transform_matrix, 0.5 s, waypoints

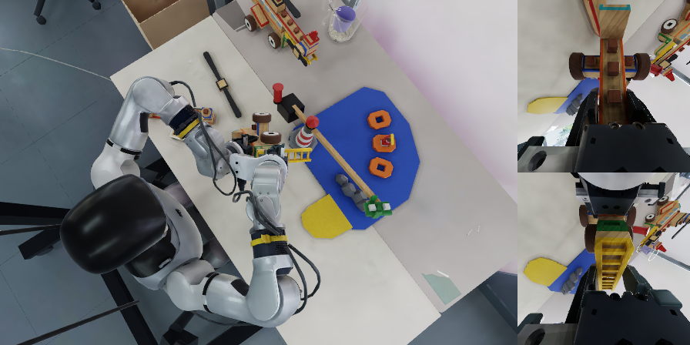R 314 -34 236, 46 29 -84, 54 65 53, 31. L 301 42 158, 68 3 -73, 55 65 53, 31. Camera 177 -135 900, 11 15 -98, 78 -63 0
right matrix: -0.699 0.543 0.464 0.314 0.699 0.655 0.287 -0.034 -0.148 0.525 -0.838 0.236; gripper: 0.031
left matrix: -0.486 0.545 0.683 0.301 0.763 0.646 0.027 0.042 -0.426 0.534 -0.730 0.158; gripper: 0.031

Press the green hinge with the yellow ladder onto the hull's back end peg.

right matrix: -0.673 0.545 0.500 0.314 0.718 0.642 0.268 -0.035 -0.175 0.539 -0.824 0.238; gripper: 0.000
left matrix: -0.479 0.545 0.688 0.300 0.766 0.642 0.025 0.041 -0.428 0.539 -0.726 0.158; gripper: 0.000
